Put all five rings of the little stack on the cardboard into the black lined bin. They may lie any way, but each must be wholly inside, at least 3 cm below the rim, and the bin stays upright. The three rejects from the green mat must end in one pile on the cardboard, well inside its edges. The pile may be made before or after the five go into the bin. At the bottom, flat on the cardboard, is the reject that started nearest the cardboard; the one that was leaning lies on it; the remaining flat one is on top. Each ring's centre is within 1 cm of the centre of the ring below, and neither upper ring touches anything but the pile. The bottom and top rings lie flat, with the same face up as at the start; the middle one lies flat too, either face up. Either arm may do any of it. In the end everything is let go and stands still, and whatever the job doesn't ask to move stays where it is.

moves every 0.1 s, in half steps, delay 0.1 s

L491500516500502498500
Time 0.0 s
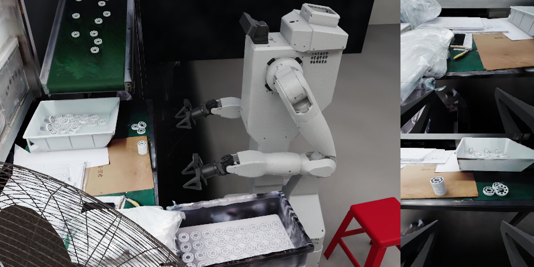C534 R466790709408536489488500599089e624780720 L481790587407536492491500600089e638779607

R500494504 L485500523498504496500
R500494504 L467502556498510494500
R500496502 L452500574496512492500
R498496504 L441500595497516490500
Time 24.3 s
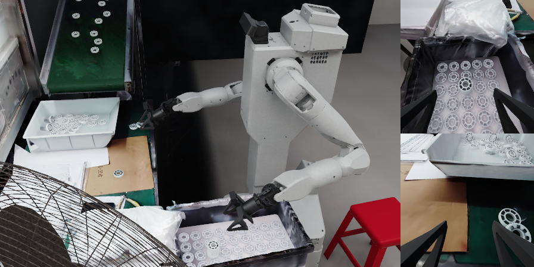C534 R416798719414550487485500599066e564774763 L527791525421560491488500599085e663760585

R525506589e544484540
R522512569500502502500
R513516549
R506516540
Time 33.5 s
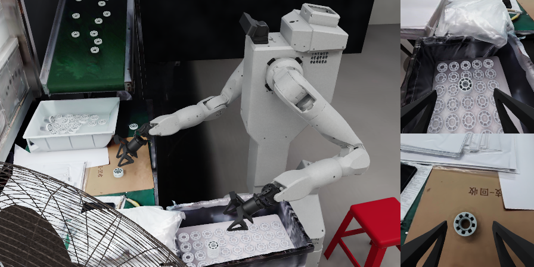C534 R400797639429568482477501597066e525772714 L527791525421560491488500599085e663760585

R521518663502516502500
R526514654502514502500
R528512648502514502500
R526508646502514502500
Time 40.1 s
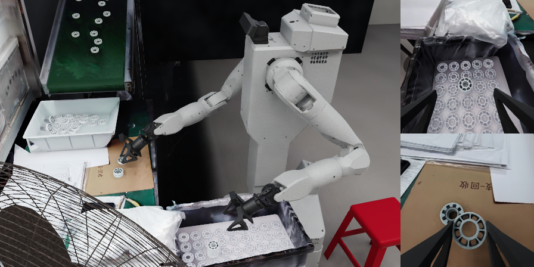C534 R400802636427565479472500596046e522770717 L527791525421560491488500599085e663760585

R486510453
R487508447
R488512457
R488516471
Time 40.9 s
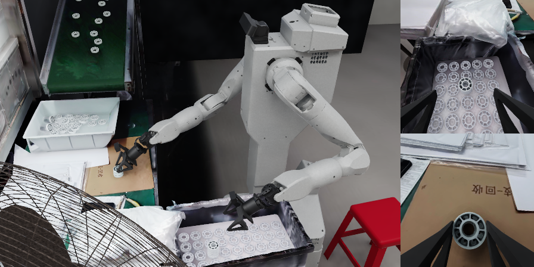C534 R397807626427565479472500596046e519768708 L527791525421560491488500599085e663760585

hold
hold
R500500498500498500521
R500500498500498500521
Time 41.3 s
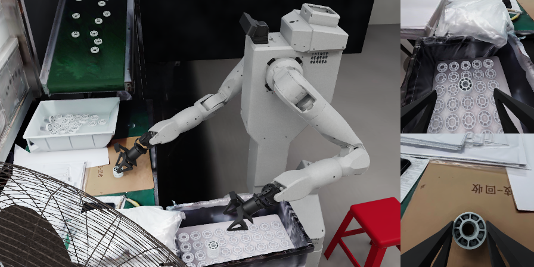C534 R397807626427565478472500596051e519768708 L527791525421560491488500599085e663760585

R508482502500500500515
R514466507
R544450510500498500507
R567448524500500500507
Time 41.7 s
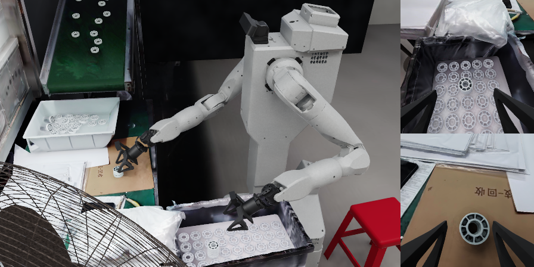C534 R401796625426563478471500596070e522770712 L527791525421560491488500599085e663760585

R576470532500500500510
R579496528500498498507
R567508524500500496508
R553504521500500498505
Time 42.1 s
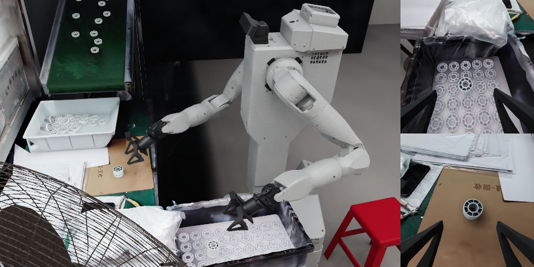C534 R414793629426563478471500596080e528774717 L527791525421560491488500599085e663760585

R539498516500500498506
R533496514
R521496513
R518498509
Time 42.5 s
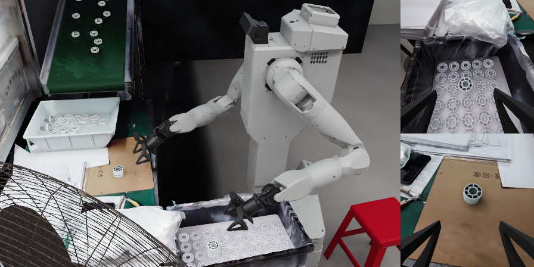C534 R421792631426564478471500596085e534777720 L527791525421560491488500599085e663760585

R508502508
R504506506
R502506504
R502506504
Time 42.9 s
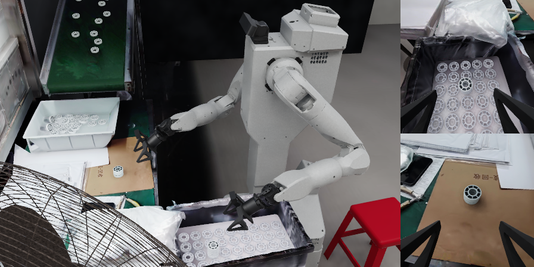C534 R421791632426563478471500596085e534777721 L527791525421560491488500599085e663760585

R502506504
R502504504
hold
hold
hold
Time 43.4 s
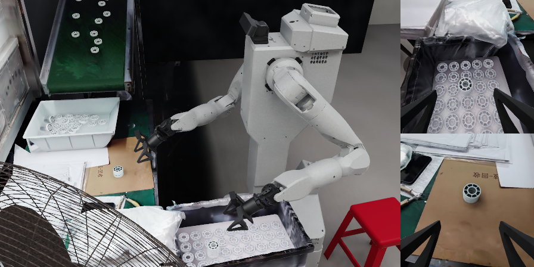C534 R421792632426564478471500596085e535777721 L527791525421560491488500599085e663760585

hold
hold
hold
hold
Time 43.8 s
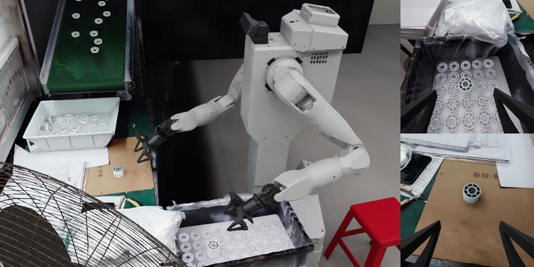C534 R421792632426564478471500596085e535777721 L527791525421560491488500599085e663760585

hold
hold
hold
hold
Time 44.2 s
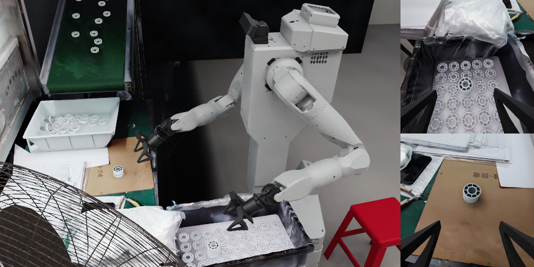C534 R421792632426564478471500596085e535777721 L527791525421560491488500599085e663760585

hold
hold
hold
hold
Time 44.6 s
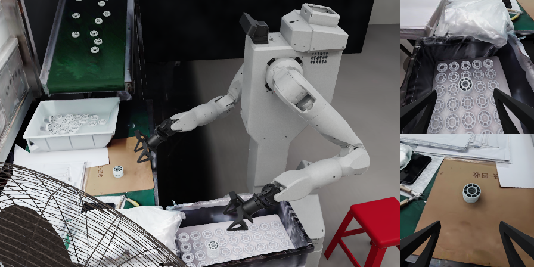C534 R421792632426564478471500596085e535777721 L527791525421560491488500599085e663760585

done
